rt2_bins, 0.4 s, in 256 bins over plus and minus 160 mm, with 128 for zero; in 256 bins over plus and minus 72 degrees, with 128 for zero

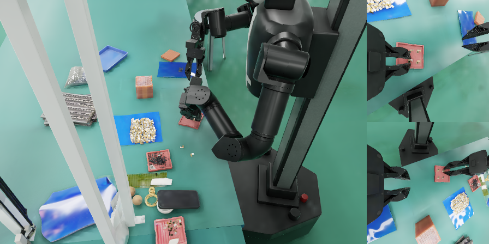R 335 -197 88, 5 37 -93, 99 -15 0, 24. L 290 14 21, -7 -46 -88, -99 14 0, 13. Camera 159 1028 1083, 12 -68 -73, -98 -18 0

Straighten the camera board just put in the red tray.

0 128 128 128 128 128 128 186 128 128 125 128 128 128 255
